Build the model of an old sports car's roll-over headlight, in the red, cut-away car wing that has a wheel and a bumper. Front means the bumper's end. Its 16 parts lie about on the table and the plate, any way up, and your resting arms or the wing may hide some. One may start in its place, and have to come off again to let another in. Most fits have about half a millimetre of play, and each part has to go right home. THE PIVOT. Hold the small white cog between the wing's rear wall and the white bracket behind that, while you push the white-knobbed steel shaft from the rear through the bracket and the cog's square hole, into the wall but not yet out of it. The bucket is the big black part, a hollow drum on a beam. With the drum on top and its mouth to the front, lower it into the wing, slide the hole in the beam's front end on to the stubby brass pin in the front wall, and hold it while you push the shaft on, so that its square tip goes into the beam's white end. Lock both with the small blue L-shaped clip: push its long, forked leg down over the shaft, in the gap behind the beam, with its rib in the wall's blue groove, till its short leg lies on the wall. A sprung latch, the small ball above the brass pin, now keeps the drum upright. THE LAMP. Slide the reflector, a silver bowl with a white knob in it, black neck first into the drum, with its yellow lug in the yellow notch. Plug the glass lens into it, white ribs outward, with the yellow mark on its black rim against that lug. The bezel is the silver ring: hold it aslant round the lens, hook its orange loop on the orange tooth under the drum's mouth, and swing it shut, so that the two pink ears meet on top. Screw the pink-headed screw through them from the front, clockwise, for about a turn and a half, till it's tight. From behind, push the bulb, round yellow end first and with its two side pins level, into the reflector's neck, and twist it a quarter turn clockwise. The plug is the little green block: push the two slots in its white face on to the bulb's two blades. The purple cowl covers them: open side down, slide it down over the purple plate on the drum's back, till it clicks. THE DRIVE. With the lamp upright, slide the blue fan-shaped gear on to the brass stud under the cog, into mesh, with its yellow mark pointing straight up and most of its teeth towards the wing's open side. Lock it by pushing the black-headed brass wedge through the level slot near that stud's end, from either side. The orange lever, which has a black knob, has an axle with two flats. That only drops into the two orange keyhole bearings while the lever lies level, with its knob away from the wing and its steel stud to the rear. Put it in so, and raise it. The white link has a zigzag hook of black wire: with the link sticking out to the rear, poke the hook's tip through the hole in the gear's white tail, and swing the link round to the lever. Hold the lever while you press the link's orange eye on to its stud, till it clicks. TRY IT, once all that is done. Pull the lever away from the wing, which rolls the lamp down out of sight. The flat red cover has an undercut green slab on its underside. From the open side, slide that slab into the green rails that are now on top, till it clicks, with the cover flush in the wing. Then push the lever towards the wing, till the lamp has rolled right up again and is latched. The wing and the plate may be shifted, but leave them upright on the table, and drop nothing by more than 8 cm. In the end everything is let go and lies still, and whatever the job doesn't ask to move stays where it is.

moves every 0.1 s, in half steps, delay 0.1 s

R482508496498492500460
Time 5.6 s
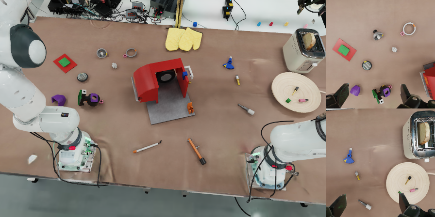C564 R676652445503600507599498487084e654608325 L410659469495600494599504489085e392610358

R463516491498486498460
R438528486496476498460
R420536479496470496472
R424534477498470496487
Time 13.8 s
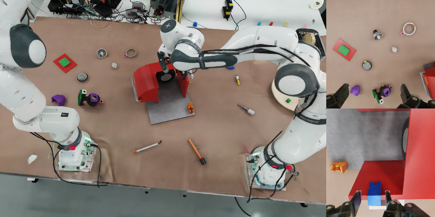C564 R540724418528596506475501597041e619626351 L410659469495600494599504489085e392610358

R508508503
R508508503
R508508503
R508508503
R508508503
R508508503
R510506503
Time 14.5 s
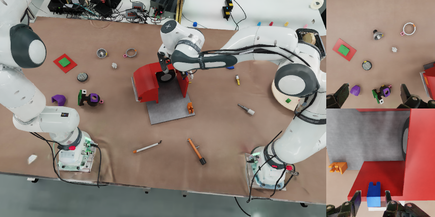C564 R540725418527596507475500597041e619626351 L410659469495600494599504489085e392610358

R510500501
R508494499
R506490497
R506490495
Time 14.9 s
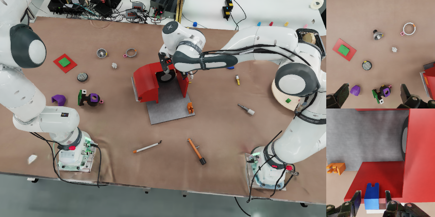C564 R540727419526596507475500597041e619626351 L410659469495600494599504489085e392610358

R504492496
R504492496
R504492496
R504492498
R504492498
R502492498
R502492498
R502492498
R502492498
R502492498
R502494496
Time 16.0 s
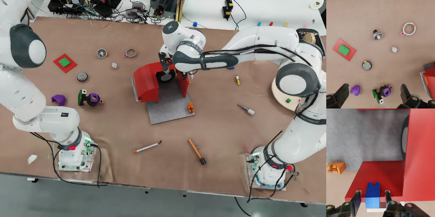C564 R540726419526596507475500597041e620626351 L410659469495600494599504489085e392610358

R504496496
R504498496
hold
hold
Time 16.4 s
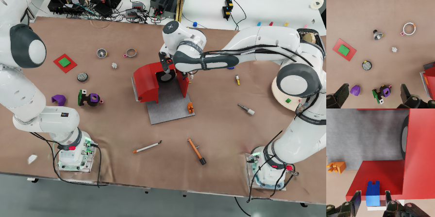C564 R541725419526596508475499597041e620625350 L410659469495600494599504489085e392610358

hold
hold
hold
hold
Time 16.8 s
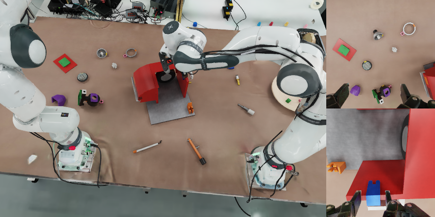C564 R541725418526596508475499597041e620625350 L410659469495600494599504489085e392610358

R498500498498500500460
R498500498498500500460
R498500498498500500460
R498500498498500500473
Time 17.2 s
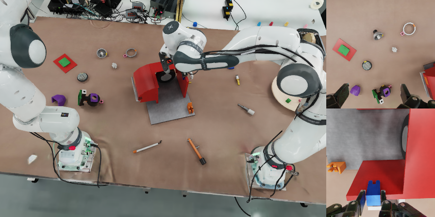C564 R541725418526596508475499597025e620625350 L410659469495600494599504489085e392610358

R498502500498500500476
R498500500498500500476
R498496500498500500476
R498490500
R498480500
R500470500
R498448498
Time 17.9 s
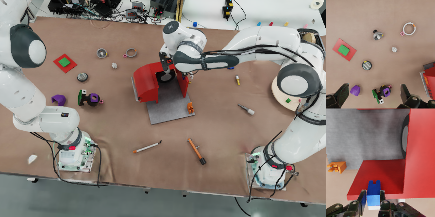C564 R541725418526596508475499597024e620625350 L410659469495600494599504489085e392610358

R498426498
R496416498
R496416498
R495442494
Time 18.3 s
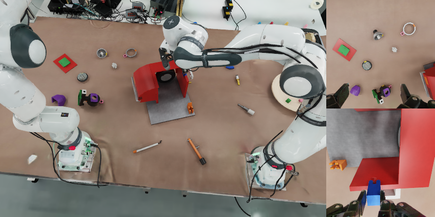C564 R541715419526596510477497597024e621623348 L410659469495600494599504489085e392610358

R495468490494496499490
R491490489492496501490
R491498489492496499490
R493500489492496499490
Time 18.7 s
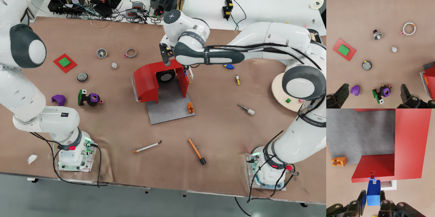C564 R541711419527596510477496597024e621622346 L410659469495600494599504489085e392610358

R493500489492496499490
R491500489492496501490
R491500489492496501490
R491500489492496501490
R491500489492496501490
R491500489492496501490
R493498491492496499490
R493498495494496499490
R494498501
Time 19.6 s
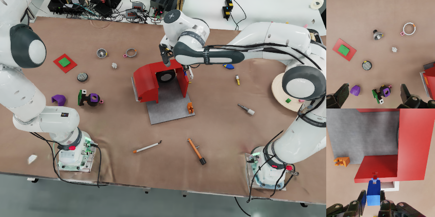C564 R541711418527596508476498597024e621622346 L410659469495600494599504489085e392610358

R492500503
R492502503
R492502503
R492502503
R492502503
R492504503
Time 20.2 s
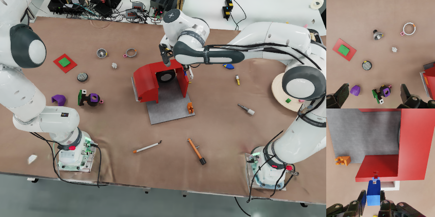C564 R541711418527596508475499597024e621622346 L410659469495600494599504489085e392610358

R492506503
R494506503
R496506500
R498504500
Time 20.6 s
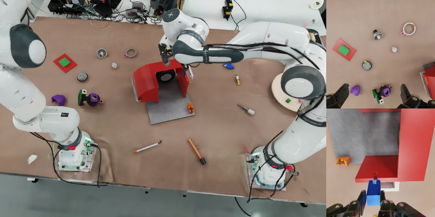C564 R541711418527596508475499597024e621623347 L410659469495600494599504489085e392610358

hold
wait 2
R500484502499502508490
R502468504499504516490
R519456512499508528490
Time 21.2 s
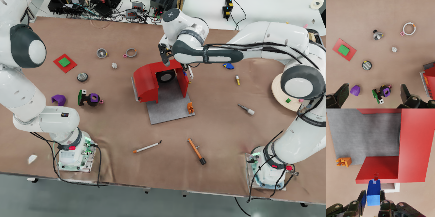C564 R540711417525597506476501597024e622622347 L410659469495600494599504489085e392610358

R542446522501510536490
R575456529502512544490
R601472531502512546490
R596488517505510532490
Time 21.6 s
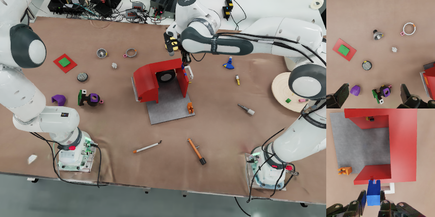C564 R541705422506600501480501598024e627619344 L410659469495600494599504489085e392610358

R602510515507512528490
R597526511506512526490
R598536517507512530490
R609544524507512528490
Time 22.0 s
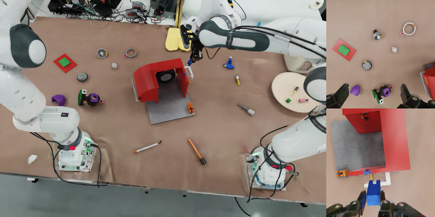C564 R552706427486599499484499599024e636613336 L410659469495600494599504489085e392610358

R613548526506512526490
R611550524506512524490
R588538514506510518490
R584540514506510518490
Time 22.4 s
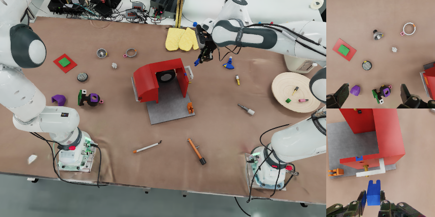C564 R565713432472596498488498599024e640612334 L410659469495600494599504489085e392610358

R582542515506510518490
R590550518506512520490
R584542514505510514490
R584550514505510514490
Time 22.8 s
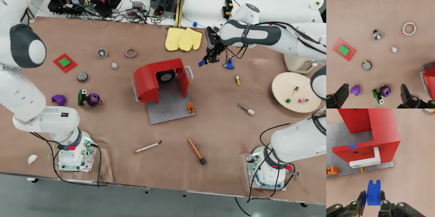C564 R573720435461592499491498600024e642611335 L410659469495600494599504489085e392610358

R578554517505512516490
R580566521504512520490
R572560519503510514490
R572570521501510514490
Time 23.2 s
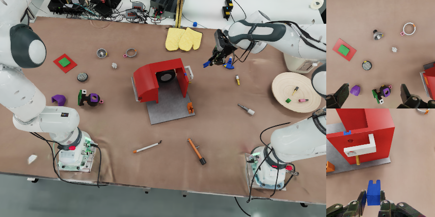C564 R580725437453588500494497600024e644612336 L410659469495600494599504489085e392610358

R568574524501510516490
R571582526502512518490
R566572520501510514490
R564578518499510514490
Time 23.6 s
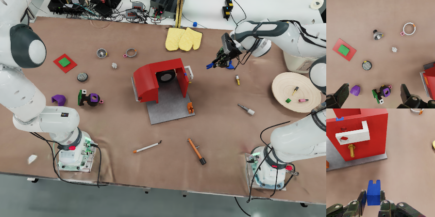C564 R588735441443582501498497600024e647615343 L410659469495600494599504489085e392610358

R560582517500510518490
R560588519500512520490
R554574517499510516490
R550580515498510520490
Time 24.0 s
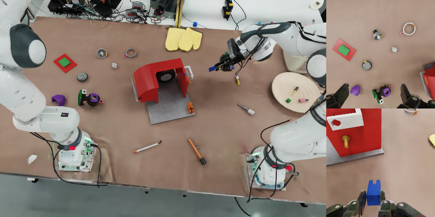C564 R593745443435576502501498600024e650618351 L410659469495600494599504489085e392610358

R542582516496510526490
R538584515497510528490
R535586511496508522490
R529578509497508514490
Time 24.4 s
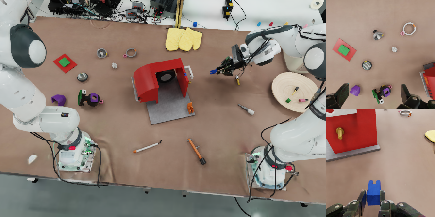C564 R598755445426568504505499600024e655625360 L410659469495600494599504489085e392610358

R521564506499506508490
R512550503
R512538499
R514532497
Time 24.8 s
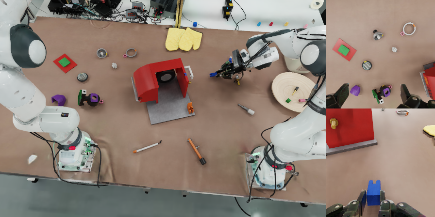C564 R599765446422563505506500600024e659632367 L410659469495600494599504489085e392610358

R516530497
R518526494
R518528494
R518530494500504496490
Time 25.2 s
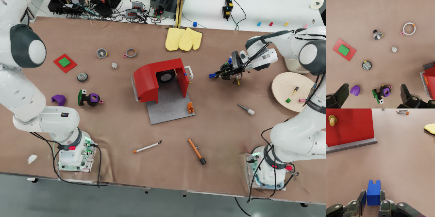C564 R599768446422562505506500600024e659634369 L410659469495600494599504489085e392610358

R520532496499504494490
R520530496499504494490
R520524496499504494490
R520520496499504494490
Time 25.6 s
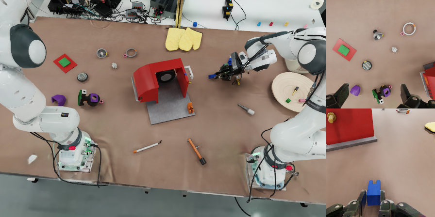C564 R598769446422562504506500600024e660635370 L410659469495600494599504489085e392610358

R520516494499504494518
R520514494499504494518
R520514494499504494518
R520514494499504494513
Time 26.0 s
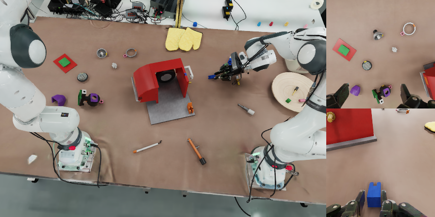C564 R598770446421562504506500600035e660635371 L410659469495600494599504489085e392610358

R519516492499504494500
R519516492499504494500
R517514490499504494500
R517512490
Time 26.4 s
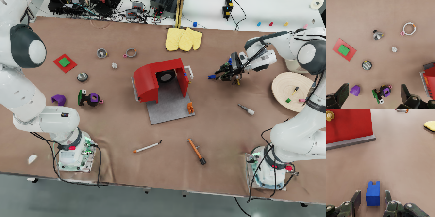C564 R599770447422562505506500600042e660636371 L410659469495600494599504489085e392610358

R515512491
R515510489
R515510489
R515510489
R515510489
R515510489
R513508487
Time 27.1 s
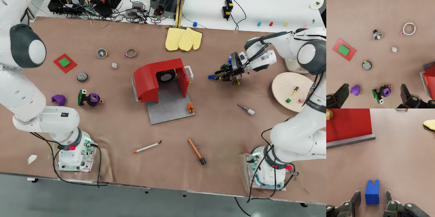C564 R600771447423563506507500600042e660636371 L410659469495600494599504489085e392610358

R509506489
R507502491
R506498495
R504496496
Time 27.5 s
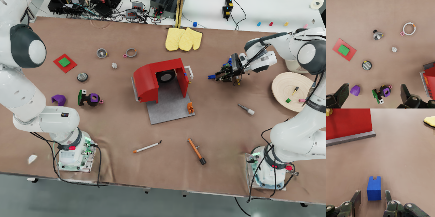C564 R601772446423564506508500600042e660636371 L410659469495600494599504489085e392610358

R504496496
R504496496
R504496496
R504496496
R504496496
R504496498
R502496498
R502494498
R500494498
R500494498
R510486497
R520478496
R536454495
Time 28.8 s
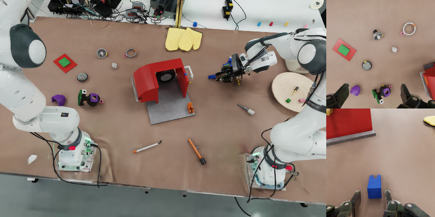C564 R601772446423564506508500600042e660635370 L410659469495600494599504489085e392610358

R547432492
R543398486493496493511
R536372481486494483512
R520350478484494475511
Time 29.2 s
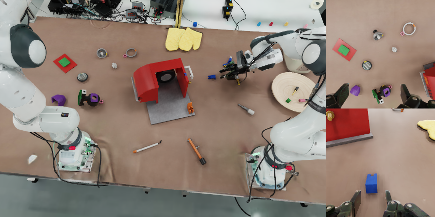C564 R607765447424564507509499600047e661631366 L410659469495600494599504489085e392610358

R506334479483496473500
R500330476487496473500
R500334474492498477500
R504340474496500480500
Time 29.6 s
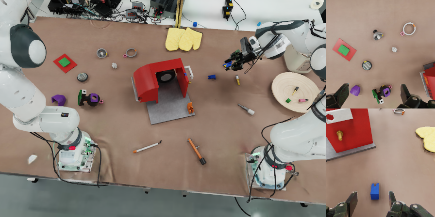C564 R608739448431573503507503600053e656619350 L410659469495600494599504489085e392610358

R508344475499502486500
R510348477501502492500
R510348479502502496500
R508348479500500502500
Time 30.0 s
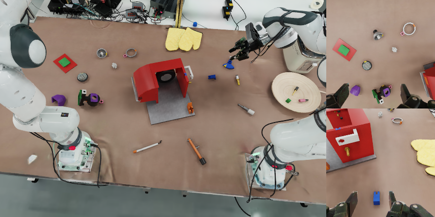C564 R608715447433574507508498600053e652611336 L410659469495600494599504489085e392610358

R508346481501500506500
R507340487499500512500
R506336495496502518500
R504352500494502521500
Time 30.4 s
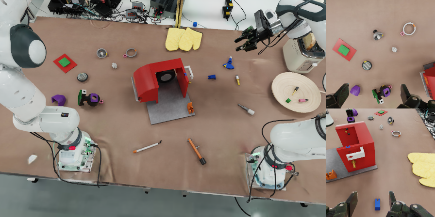C564 R608696445430571508507496600053e650609326 L410659469495600494599504489085e392610358

R502370502492502521500
R502416502491500515500
R500452502491500509500
R498478502492502505500
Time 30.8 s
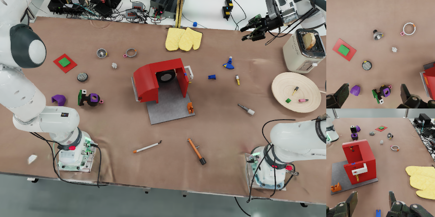C564 R609679445424565508507496600053e650608323 L410659469495600494599504489085e392610358

R498486502492502503500
R498488502492502501500
R498488502492502501500
R498488502492502501500
R498488502492502501500
R498488502492502501500
R498488502492502501500
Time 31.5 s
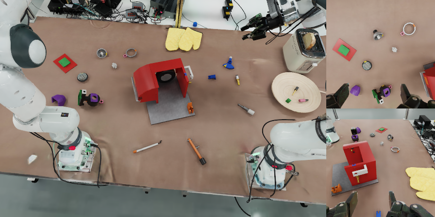C564 R609678445423564507507497600053e650608323 L410659469495600494599504489085e392610358

R500490502494500501500
R500494502
hold
R504504504
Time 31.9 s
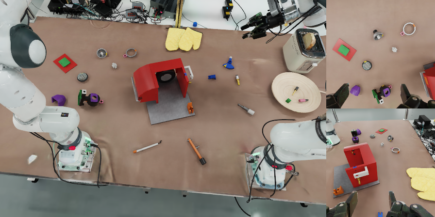C564 R608677445423564507508499600053e650608323 L410659469495600494599504489085e392610358

R504504504
R504504504
R504504504
R504504504
R502504504
R502506504
R500506502
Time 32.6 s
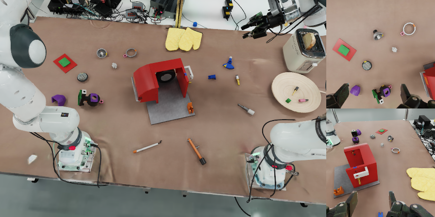C564 R609676445423563506508499600053e650608323 L410659469495600494599504489085e392610358

R502504498498500496500e500500500
R508496483497502492500e496498482
R517486462495502486500e492494459
R528474437494506478500e487492427
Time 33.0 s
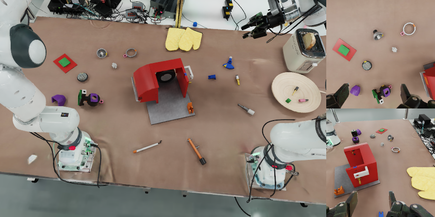C564 R609677445423564506508501600053e651608323 L410659469495600494599504489085e392610358

R540456408493510470500e483490387
R549440379495514464500e482492347
R561432352496520462500e485500313
R570434329498526462500e494514286
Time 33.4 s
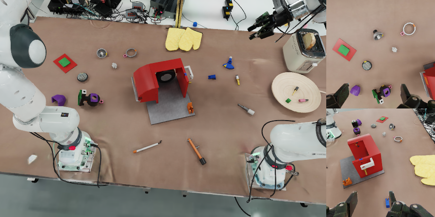C564 R615671436433574504512506599053e650607314 L410659469495600494599504489085e392610358

R581440314501532464500e506534266
R590450303501536468500e524556257
R594464298503538472500e544582257
R596482300504538478500e564608263
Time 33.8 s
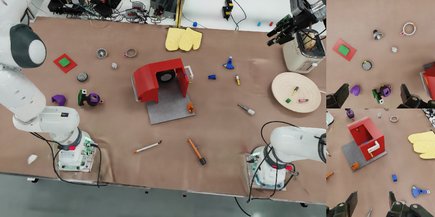C564 R631659410453587511531505595053e652612284 L410659469495600494599504489085e392610358

R593500311507540485500e584632275
R588520323509538491500e599656294
R580540342510536497500e612676317
R567558361512532501500e620694344
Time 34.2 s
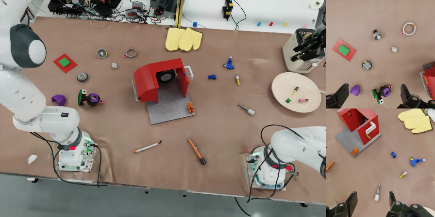C564 R647657388463591518549502587053e661624260 L410659469495600494599504489085e392610358

R554570385513528505500e625704372
R538578408513524509500e625710400
R522582430515520511500e618710427
R507578449515516511500e608702452
